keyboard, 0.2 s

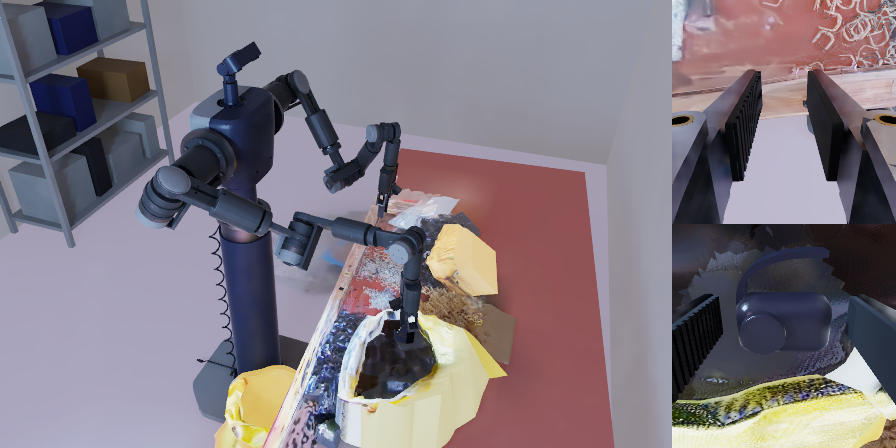R 202 1219 1234, 0 100 -1, -14 1 99, 65. L 168 1175 1800, -7 99 9, -42 5 -90, 25. Camera 1319, 0 56 83, 100 0 0

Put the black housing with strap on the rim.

R> d1 r1 s1 z2 L> z2
